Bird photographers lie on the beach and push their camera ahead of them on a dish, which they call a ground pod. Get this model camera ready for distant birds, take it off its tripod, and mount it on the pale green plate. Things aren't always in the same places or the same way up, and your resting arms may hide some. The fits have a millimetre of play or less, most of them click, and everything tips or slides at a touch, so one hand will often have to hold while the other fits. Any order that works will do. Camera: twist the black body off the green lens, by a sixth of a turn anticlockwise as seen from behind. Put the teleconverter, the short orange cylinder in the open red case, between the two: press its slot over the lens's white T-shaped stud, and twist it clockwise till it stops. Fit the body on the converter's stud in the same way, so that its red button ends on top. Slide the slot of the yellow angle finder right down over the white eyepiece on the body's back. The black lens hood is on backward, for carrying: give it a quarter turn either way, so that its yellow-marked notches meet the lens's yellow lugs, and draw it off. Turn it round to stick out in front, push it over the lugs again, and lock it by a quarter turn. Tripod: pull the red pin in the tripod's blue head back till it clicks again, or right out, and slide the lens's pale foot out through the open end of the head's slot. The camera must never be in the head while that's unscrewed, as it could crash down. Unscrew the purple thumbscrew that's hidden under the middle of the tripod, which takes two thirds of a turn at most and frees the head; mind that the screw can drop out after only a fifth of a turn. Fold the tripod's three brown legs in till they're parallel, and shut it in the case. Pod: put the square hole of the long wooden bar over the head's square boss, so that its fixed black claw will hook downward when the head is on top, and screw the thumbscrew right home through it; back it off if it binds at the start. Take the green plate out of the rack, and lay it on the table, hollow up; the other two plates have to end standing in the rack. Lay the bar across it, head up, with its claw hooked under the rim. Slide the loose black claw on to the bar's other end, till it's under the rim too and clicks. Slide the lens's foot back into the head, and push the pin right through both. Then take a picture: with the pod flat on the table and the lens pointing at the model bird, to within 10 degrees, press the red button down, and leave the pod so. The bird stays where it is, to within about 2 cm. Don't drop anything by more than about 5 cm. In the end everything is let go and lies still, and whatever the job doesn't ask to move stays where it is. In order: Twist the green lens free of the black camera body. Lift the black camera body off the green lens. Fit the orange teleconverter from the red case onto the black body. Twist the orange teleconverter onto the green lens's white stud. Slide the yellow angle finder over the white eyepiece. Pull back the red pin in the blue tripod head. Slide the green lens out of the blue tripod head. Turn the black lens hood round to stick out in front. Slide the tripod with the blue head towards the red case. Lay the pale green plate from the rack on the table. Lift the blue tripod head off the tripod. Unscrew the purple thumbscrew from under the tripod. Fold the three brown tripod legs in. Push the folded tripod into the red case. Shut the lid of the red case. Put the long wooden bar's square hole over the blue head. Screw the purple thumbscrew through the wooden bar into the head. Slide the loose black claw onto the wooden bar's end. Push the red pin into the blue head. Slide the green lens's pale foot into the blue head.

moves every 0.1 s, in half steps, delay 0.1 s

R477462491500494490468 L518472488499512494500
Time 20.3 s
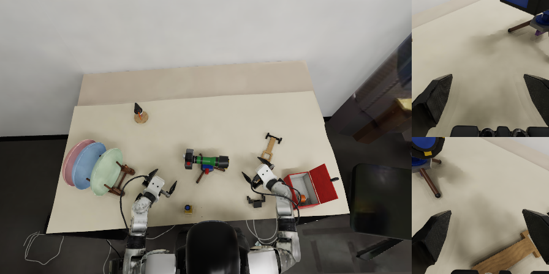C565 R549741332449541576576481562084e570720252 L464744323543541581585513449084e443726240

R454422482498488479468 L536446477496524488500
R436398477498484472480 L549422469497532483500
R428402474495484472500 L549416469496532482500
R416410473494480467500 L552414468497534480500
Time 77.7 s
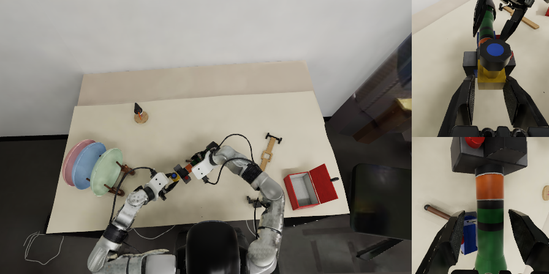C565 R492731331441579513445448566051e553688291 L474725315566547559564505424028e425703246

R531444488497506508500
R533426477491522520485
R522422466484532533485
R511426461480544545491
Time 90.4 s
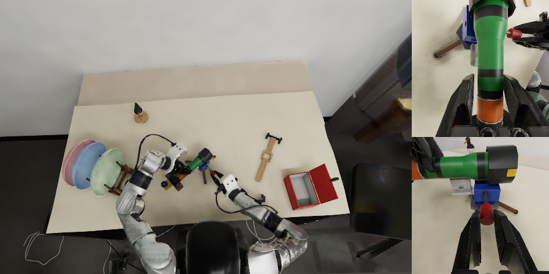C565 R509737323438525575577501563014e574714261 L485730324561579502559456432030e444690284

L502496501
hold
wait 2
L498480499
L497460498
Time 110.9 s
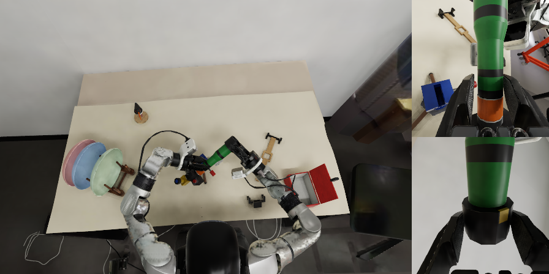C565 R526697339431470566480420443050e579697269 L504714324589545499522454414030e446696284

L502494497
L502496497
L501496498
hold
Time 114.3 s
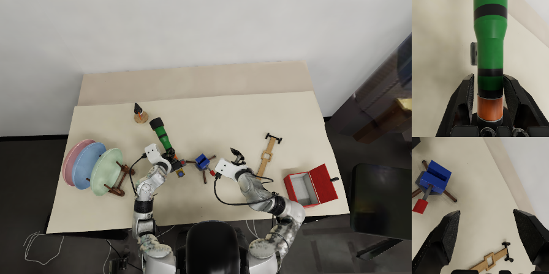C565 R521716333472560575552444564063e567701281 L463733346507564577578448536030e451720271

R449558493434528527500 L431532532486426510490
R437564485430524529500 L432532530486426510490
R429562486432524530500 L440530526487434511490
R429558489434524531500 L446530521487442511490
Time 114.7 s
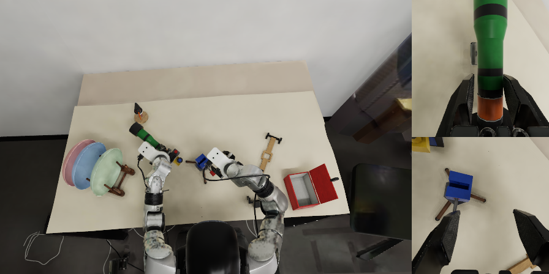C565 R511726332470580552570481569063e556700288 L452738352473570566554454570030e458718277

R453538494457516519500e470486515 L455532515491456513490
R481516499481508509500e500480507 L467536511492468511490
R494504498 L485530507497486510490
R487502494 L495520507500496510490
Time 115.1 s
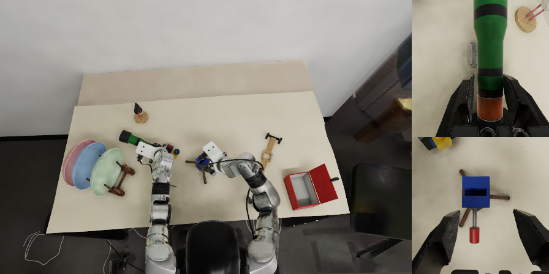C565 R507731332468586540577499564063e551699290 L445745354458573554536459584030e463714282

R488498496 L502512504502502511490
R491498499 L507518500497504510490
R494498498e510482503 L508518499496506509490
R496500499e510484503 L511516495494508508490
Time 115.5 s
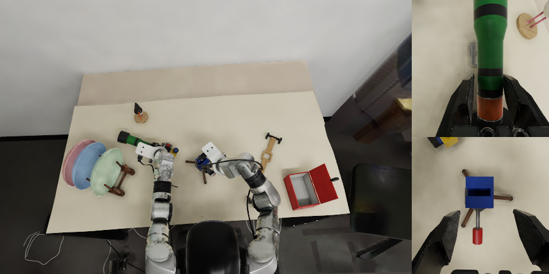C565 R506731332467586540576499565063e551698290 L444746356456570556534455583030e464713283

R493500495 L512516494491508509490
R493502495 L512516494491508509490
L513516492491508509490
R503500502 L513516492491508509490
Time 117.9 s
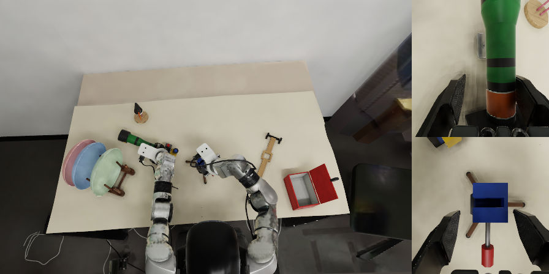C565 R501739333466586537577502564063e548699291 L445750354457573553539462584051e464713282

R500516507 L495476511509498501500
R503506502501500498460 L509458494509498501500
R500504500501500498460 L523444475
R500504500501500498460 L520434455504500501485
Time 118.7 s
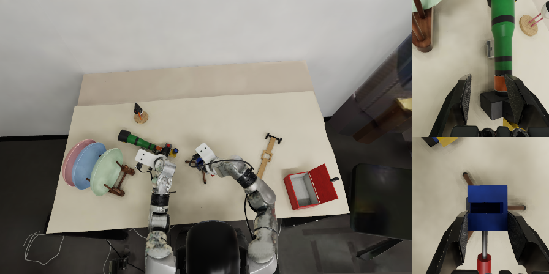C565 R500740334467586538577501564040e548699291 L442737339454570554540462583037e458723270

R507472497500496500490 L430444394514512512500e446530410
R523472489499482502490e533468502 L430444394518516520500e448520397
R533472484500470503490e551462497 L424444392520518527500
R547486479502458501490 L419442393527524538500
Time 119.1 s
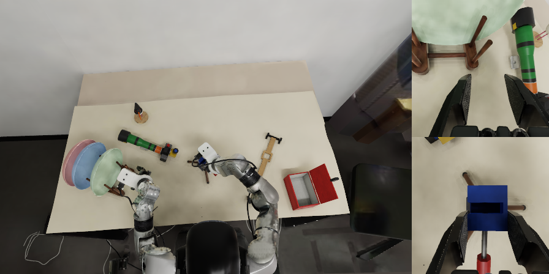C565 R506737333465587536572501569040e552696290 L429730319451561562551462577037e449727250

R544494472502452501490 L422442396530530544500
R554492479504452501490 L421452407536534553500
R552492478503450502490 L419456421540536561500
R551492480503450502490 L417480444541534563500
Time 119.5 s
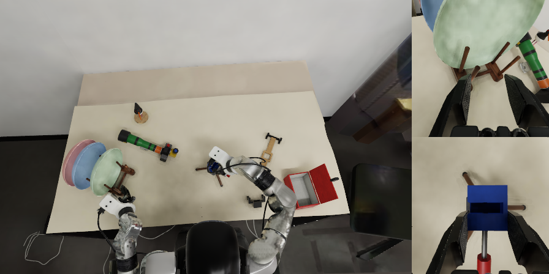C565 R516737328456587524551502586040e563690286 L418726303455536582574464556037e446724226

R553490481503450502490 L421504459537534565500
R551490480505450503490 L420528471533532568500
R557492482504452501490 L428548471527532568500
R560494481504452501490 L451538473514518546500
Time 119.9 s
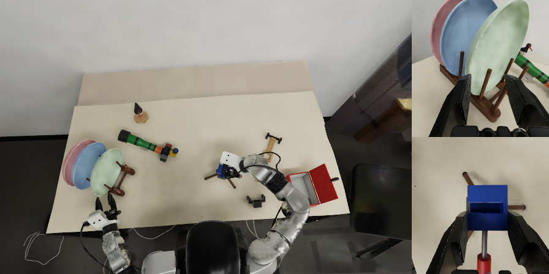C565 R525737324450586510523503597040e570687282 L406728301469498595594482530037e451724220

R562496482504452501490 L469526468500504524500
R554500487503462502490 L486506475495500511500
R545506492504470501490 L487500481495498507500
R527508500503486500490 L484500481497496505500
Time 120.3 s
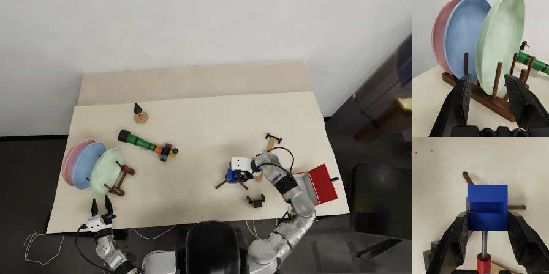C565 R533738320448585497498502600040e573687279 L404732299473494596596490526037e450726225

R515510503 L486498482497496505500
R507512505 L488498486
R504514505 L493500493
R504506508 L496500495
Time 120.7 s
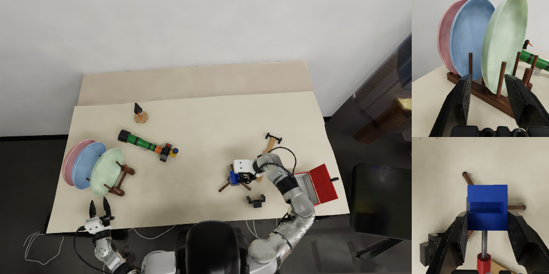C565 R534740319448585495494502600040e573689279 L403731298472495596596492528037e450726224

R505502506
R505504506
R505504506
R507502507
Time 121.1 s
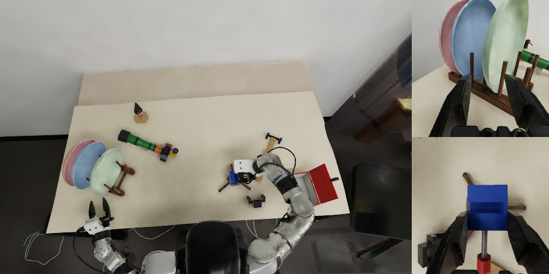C565 R534740320448585495494502600040e573689279 L403731297472495596596493528037e450726224

R507502505
R507502505
R505502503
R505502503
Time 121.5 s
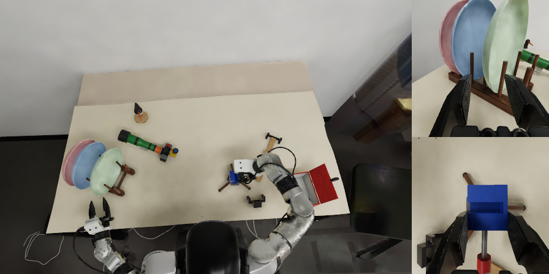C565 R534740320448585496495501600040e573689279 L403731297472495596596493528037e450726224

R504502501
R504502501
hold
hold
hold
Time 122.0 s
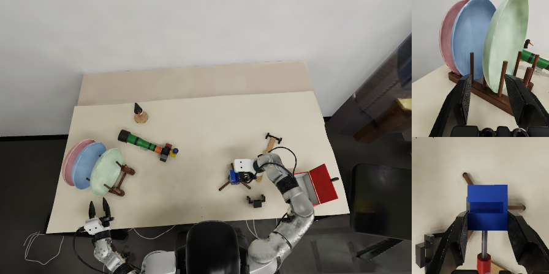C565 R535740321448585497495501600040e573689279 L403731297472495596596493528037e449726224

hold
R501502498500500500523 L493488507496500502500
R501502498500500500522 L486478512492502504500
R500500497499498502519 L482480529493502503500
R493488503502496504500 L482486543
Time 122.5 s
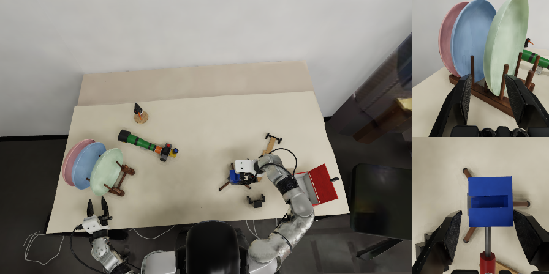C565 R536742320449586497498503600061e573689279 L401729299474498597597497526037e447725225

R492488504502496504500 L481496551
R492490501 L484506550
R510468503 L487510542
R526446501 L490510535
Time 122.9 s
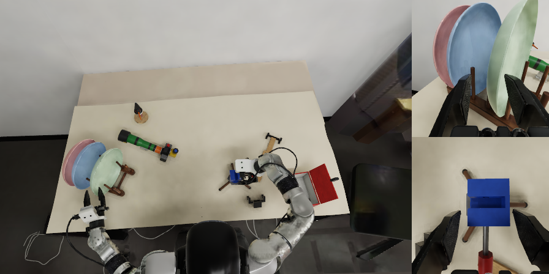C565 R536740320449586497496502600061e574688278 L398727308473497596596496526037e443724231

R533428499501506508463 L495508521
R532424496501514516463 L499506512
R527422492503524527476 L501504506498500499464
R517418493505532535494 L501502506498500499464
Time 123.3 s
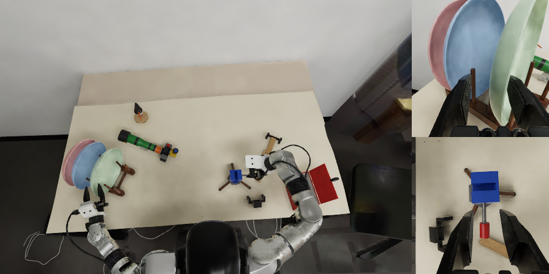C565 R543727321444583503504499600025e578683273 L397728309473498596596496527023e442724234

R516416492504538540500 L504500505498500499478
R513414492504538542500 L500500503500500500490
R513412492506538543500 L502500504500500500490
R515412493506538543500 L502500501500500500490
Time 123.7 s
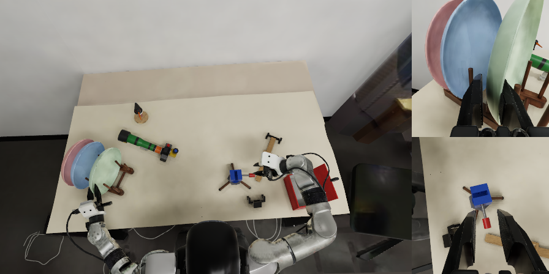C565 R548713319430568520527499596024e582678264 L397728310473498596596496527011e442724233

R505440496504524530500 L502486501
R498470499501510516500 L502470501
R496494502500502507500 L502442501
L500416500
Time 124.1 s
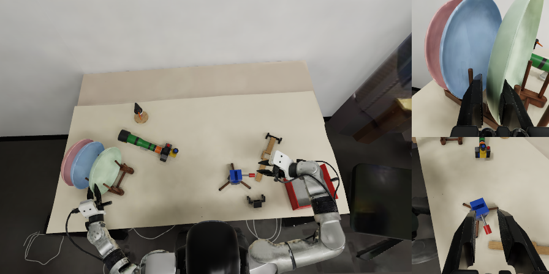C565 R548706318424559528535500594024e584675259 L397726310473502596596496527011e440723232

L500390500507500500491
L500382500507500500491
L524398500501500491491
L548420498497500483491
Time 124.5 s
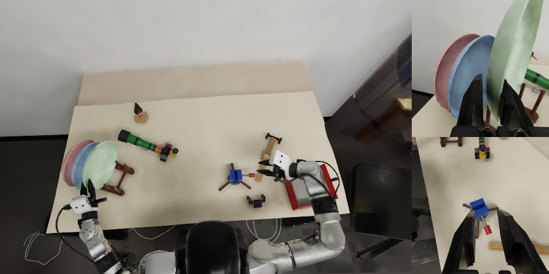C565 R548706319424558529536501593024e584675259 L398709311472502596596496528011e437718229

L590454498491502471491
L613472499487502466491e508508496
L626488499485504462491e509516511
L626498496483502461491
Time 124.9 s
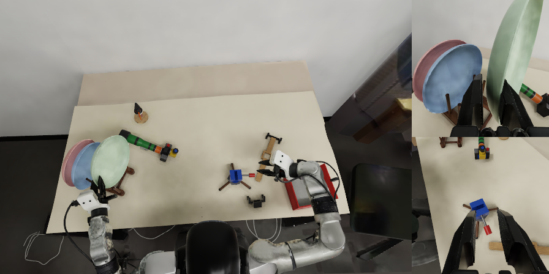C565 R548706319424558529536501593024e584675259 L415704311475514596594480528011e436716227

L621508495481502462491
L620514497480504459491
L619526498478506455491
L613530499478504455491
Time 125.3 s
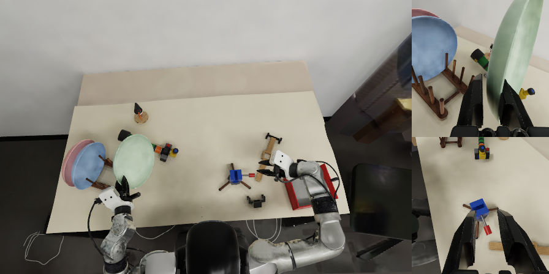C565 R548706319424558529536501593024e584675259 L436705310480530593588464531011e435718233

L606536499478504455491
L602542498478502455491
L596544499478502452491
L595546501478500452491
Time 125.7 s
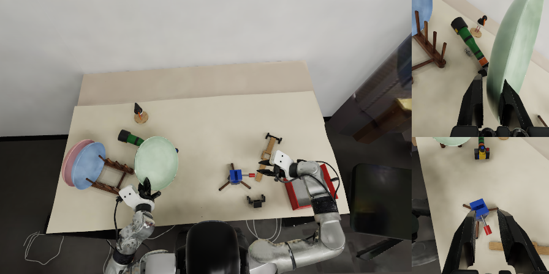C565 R548706319424558529536501593024e584675259 L453711311491545589577447534011e436720240

L590552498477502457491
L591550496480504459491e561544528
L584552496482504460491
L580552498482502460491
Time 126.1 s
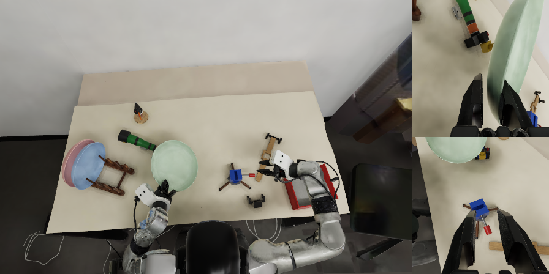C565 R548706319424558529536501593024e584675259 L469720310506557582562434542011e445727245

L572562502480502459491
L569568503480502459491e541518477
L562572502481502462491e530512472
L559572503482502460491
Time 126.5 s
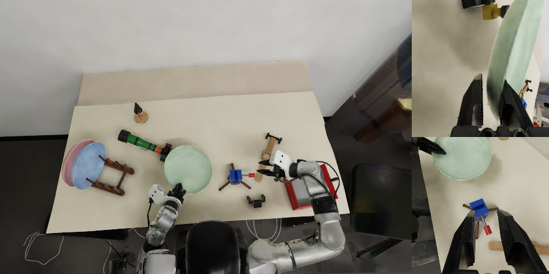C565 R548706319424558529536501593024e584675259 L479731310520565574547428551011e453731242

L555570502485502462491
L550566501485502465491
L540558502491502474491
L530552502496502482491
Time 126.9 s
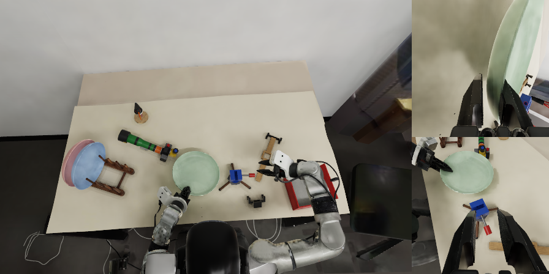C565 R548706319424558529536501593024e584675259 L486744310532567567533426558011e456732238

L520538502498502489491
L516524502500502493491
L515516503502502494491e520504492
L514514500503502495491e521504491
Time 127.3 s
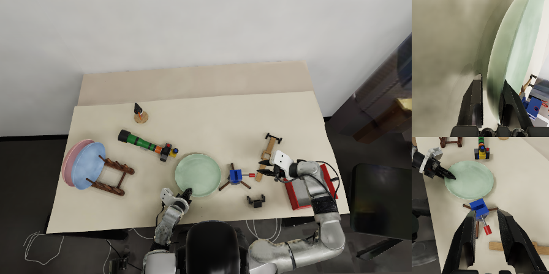C565 R548706319424558529536501593024e584675259 L487750310534567566531426559011e457732236

L510508503
L504504501
L506502499
L506500499
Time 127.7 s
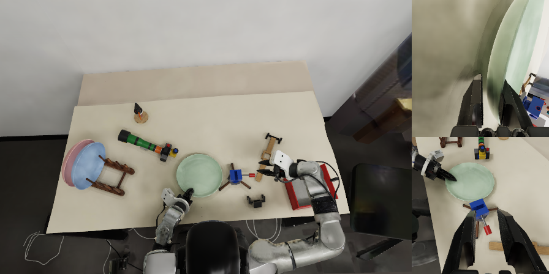C565 R548706319424558529536501593024e584675259 L488751310535565567531424557011e459732235

L506500499
L506500499
L506500499
L506500499
L506500499
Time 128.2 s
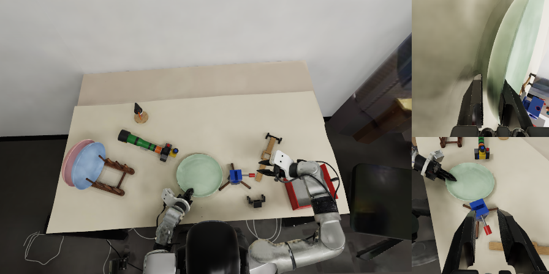C565 R548706319424558529536501593024e584675259 L488751310535565567530424558011e459732235

hold
hold
L504494505500500500533
L503488510500500500533
L507482515500500500525
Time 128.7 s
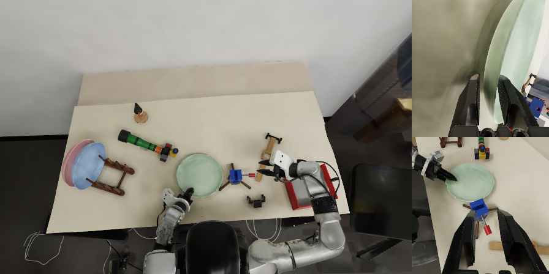C565 R548706319424558529536501593024e584675259 L488750311535565567530424558036e460732236

L508482513500500500506
L499482494
L492482477
L486472468e502496467
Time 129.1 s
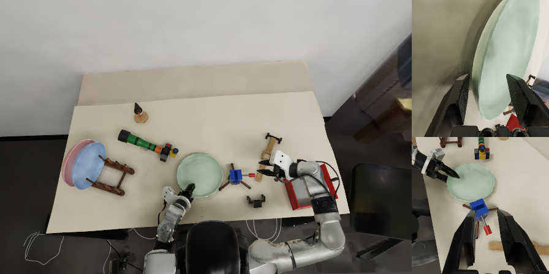C565 R548706319424558529536501593024e584675259 L488749310534567566530426560042e460733236

L486464468e502496470
L489440477511506498520
L497422483517510500520
L512408496534520504512
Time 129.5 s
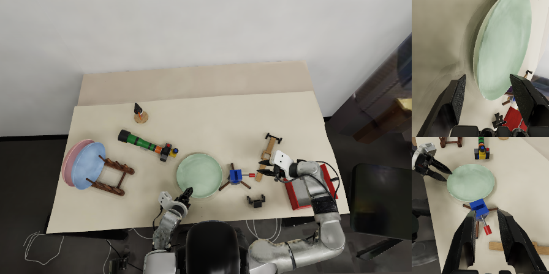C565 R548706319424558529536501593024e584675259 L486741305536564568532423556060e459732233

L525406506547530506500
L537406514559538510500
L542408517564542511500
L543422516565544512500
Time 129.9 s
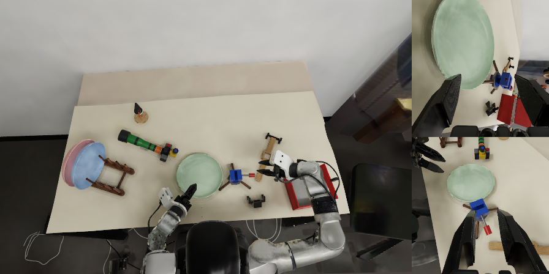C565 R548706319424558529536501593024e584675259 L492726307547544576544413523062e454731236

L540436516563546515500
L538462515559548517500
L537476517556548518500
L534498514551550521500
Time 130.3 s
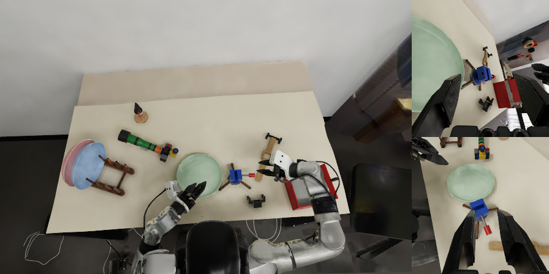C565 R548706319424558529536501593024e584675259 L498717309564523573551416482062e449729241

L533508516551550524500
L533518516548552529500
L536522515545552530500
L534524514542552534500
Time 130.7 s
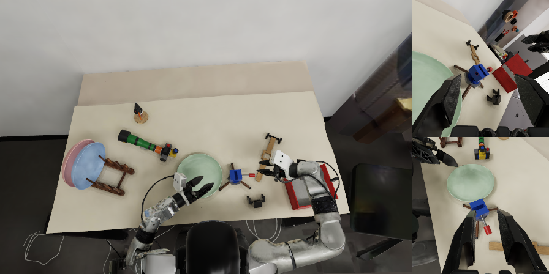C565 R548706319424558529536501593024e584675259 L506719312584513552548438438062e445726252

L534528514538552537500
L533528516535552540500
L532528518533550543500
L531528519530546548500
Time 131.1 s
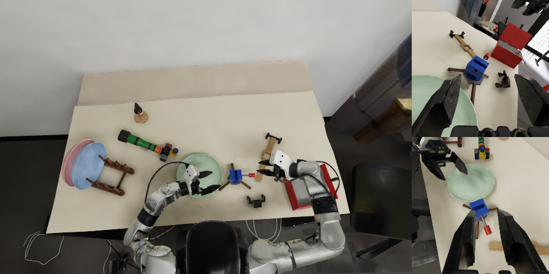C565 R548706319424558529536501593024e584675259 L513723313593525526534465413062e445719266

L529528521526544553500
L530526524523540558500
L531526525519536563500
L531526525517532566500
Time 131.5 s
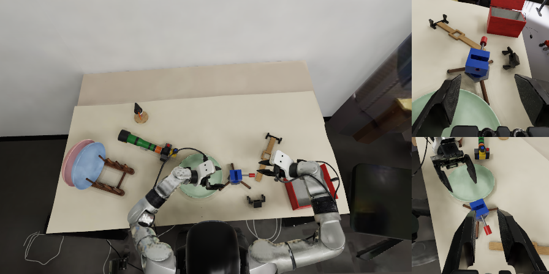C565 R548706319424558529536501593024e584675259 L520727316584553507515489402062e451708281

L529526528516528568500
L514516525510514544500
L496508519502502521500
L491492516
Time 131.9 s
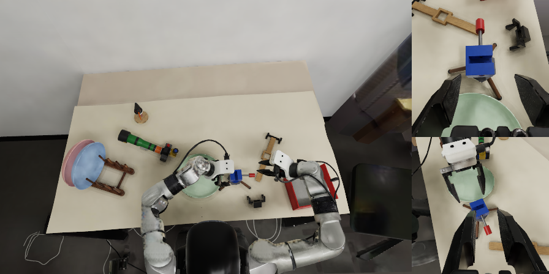C565 R548706319424558529536501593024e584675259 L524733318565576500503498400062e460699289

L499482512
L502478514505496496500
L504476512506498495500
L503478510503498495500
